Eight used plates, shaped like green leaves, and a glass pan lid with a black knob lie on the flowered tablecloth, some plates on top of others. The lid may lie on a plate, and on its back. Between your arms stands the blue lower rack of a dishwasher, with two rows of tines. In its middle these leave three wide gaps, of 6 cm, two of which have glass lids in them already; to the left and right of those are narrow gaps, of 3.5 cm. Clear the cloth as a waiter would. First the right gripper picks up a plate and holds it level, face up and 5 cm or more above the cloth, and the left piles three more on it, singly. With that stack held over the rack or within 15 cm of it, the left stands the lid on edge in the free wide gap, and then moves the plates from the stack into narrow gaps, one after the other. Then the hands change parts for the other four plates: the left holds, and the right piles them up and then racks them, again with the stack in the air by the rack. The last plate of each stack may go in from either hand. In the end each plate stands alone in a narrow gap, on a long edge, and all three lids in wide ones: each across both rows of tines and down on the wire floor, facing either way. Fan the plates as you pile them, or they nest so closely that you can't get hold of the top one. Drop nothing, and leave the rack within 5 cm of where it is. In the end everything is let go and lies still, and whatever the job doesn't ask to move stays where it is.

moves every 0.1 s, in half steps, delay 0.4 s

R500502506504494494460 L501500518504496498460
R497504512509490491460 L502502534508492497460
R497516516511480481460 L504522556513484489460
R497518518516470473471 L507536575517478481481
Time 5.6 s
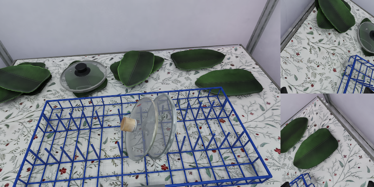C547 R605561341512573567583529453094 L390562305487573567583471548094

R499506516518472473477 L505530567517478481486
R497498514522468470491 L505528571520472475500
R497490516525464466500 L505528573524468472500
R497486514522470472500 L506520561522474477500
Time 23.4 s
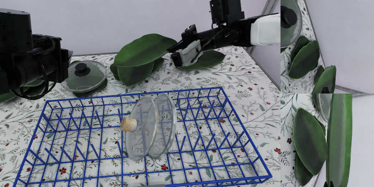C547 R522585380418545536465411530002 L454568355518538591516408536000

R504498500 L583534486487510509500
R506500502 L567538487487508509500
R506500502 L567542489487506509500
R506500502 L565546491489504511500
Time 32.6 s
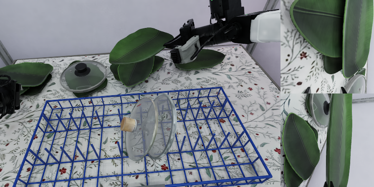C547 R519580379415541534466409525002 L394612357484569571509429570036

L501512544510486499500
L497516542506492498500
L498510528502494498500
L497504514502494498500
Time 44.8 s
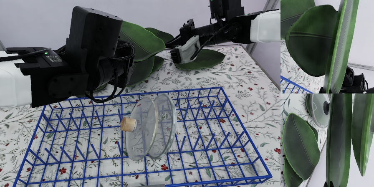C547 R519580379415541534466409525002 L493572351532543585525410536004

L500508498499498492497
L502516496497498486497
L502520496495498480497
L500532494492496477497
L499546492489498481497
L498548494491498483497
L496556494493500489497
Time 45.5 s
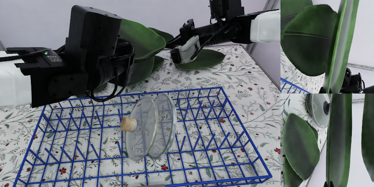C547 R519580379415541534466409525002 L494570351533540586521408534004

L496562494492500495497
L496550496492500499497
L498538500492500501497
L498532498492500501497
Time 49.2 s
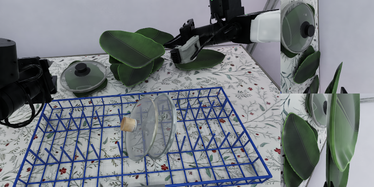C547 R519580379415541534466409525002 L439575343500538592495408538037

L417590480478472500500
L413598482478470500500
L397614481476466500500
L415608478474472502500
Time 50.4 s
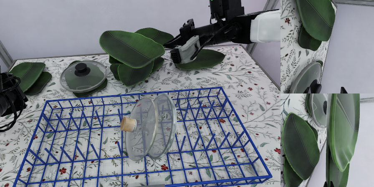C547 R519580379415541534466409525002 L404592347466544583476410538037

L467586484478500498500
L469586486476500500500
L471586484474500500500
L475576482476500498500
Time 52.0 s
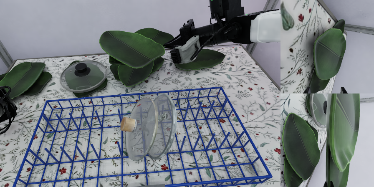C547 R519580379415541534466409525002 L384608351456548576473412540037

L499530482488500499500
L501520486492500499500
L501514490
L499508492
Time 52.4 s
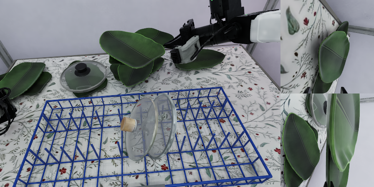C547 R519580379415541534466409525002 L383610350456551574472414543037

L500506494
L500502496
hold
hold
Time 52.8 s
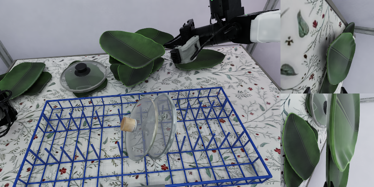C547 R519580379415541534466409525002 L383613349457554572472416546037

hold
hold
L495500512502502500500
L490502523504504500500
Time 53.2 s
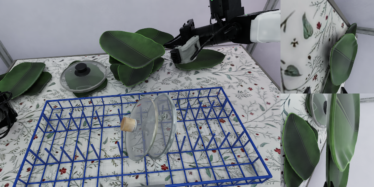C547 R519580379415541534466409525002 L383614348457555572472416547037

L481510537504504502500
L474510550506506504500
L474500560508506505500
L477488565512506505500
L484484551510504505500
L491484535508504505500
L496486524504504502500
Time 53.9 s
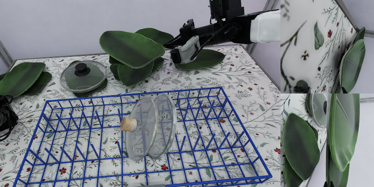C547 R519580379415541534466409525002 L380620349457557570472418550036

L498486522504504502500
L498486522
L496486522
L496486522
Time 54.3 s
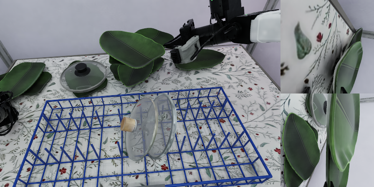C547 R519580379415541534466409525002 L378620354456555571472416547036

L497488520
L494492524
L492500526
L486510529
L482514527
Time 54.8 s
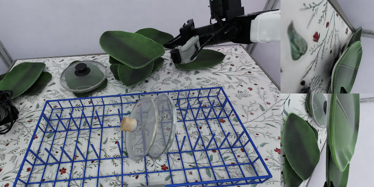C547 R519580379415541534466409525002 L377620355457555572473416547036

L487506519502500500491
L493504508500500500491
L500502500498500500467
L500496500500500500473
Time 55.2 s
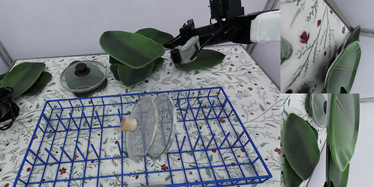C547 R519580379415541534466409525002 L376620359457554573474416547036

L500496500500500500486
L502504494
L502504494
L502504494
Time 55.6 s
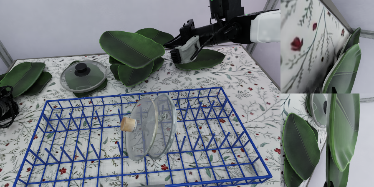C547 R519580379415541534466409525002 L375620362457553573474415546009

L502504494
L502504494
L501488490502500502498
L501474488504498504498
L503456484508498507498
L505440480511498509498
L501448486512498507498
L502458500512498505498
L501464508512498503498
L501464510514498503498
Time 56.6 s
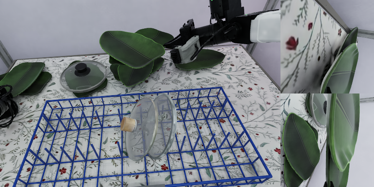C547 R519580379415541534466409525002 L375619361457553573474415546003

L501464510514498503498
L501464510514498503498
L501464510514498503498
L501464510514498503498
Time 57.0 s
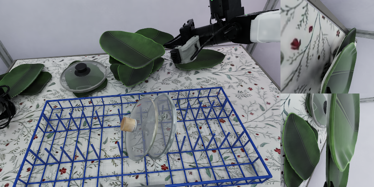C547 R519580379415541534466409525002 L374618359456553573475415547003

L510456505510498503498
L516448501506496502498
L542422497504500502498
L562404496502504502498
L588388498504514498498
L604378501504522496498
L610378504506528494498
L610382502504532494498
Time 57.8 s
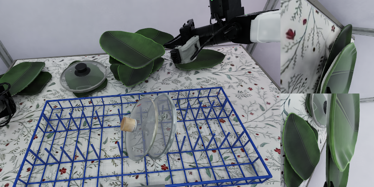C547 R519580379415541534466409525002 L378613358456553573478415548003

L614392500504534494498
L619398496502536494498
L627402497502538496498
L631402497502540496498
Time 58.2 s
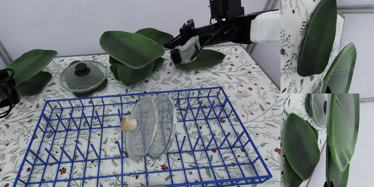C547 R519580379415541534466409525002 L394597357466552578484415550003

L620412499502536496498
L606424498502532496498
L596434497502528496498
L592442497504526496498
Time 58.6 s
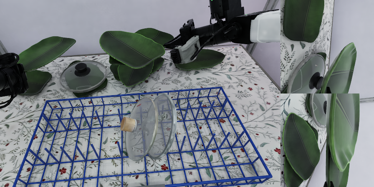C547 R519580379415541534466409525002 L412584356481552583492415552003

L596440499504526494498
L600440503506528494498
L574452507506520494498
L574462509504520494498
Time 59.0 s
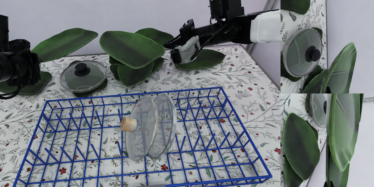C547 R519580379415541534466409525002 L428575355494553585501415553003

L578474508502520496498
L596472507502522496498
L612472508504524494498
L612474510507522492498
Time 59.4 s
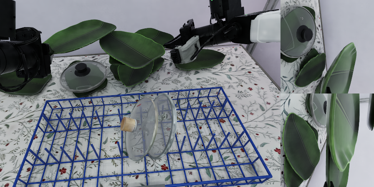C547 R519581379415541534466409525002 L440568354505551586506414551003

L599480511507516492498
L577486514505512492498
L563494513504508494498
L551498514504504494498
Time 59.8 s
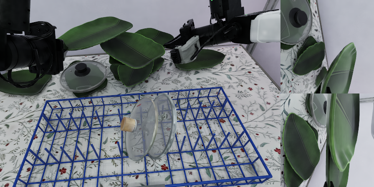C547 R519581379415541534466409525002 L452565353513551585510414550003

L547500511505502492498
L543498513505502492498
L539492515505500490498
L533486518507500490498
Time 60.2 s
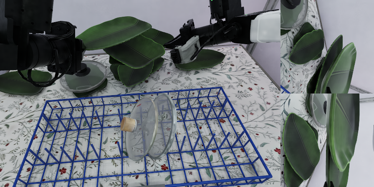C547 R519581379415541534466409525002 L464566353519551584514414549003

L531482518509498491498
L531486516509498491498
L533488516509498491498
L531484518509498489498
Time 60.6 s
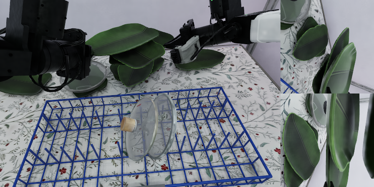C547 R519581379415541534466409525002 L468569352521553582517415550003

L525480520509498489498
L521474522509496487498
L519470521509496487498
L519472521509496487498
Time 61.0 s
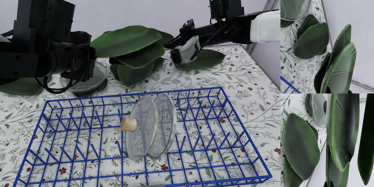C547 R519581379415541534466409525002 L470570352521553582518415550003

L517474519509496489498
L515480517509498491498
L509486511507498492498
L506492504
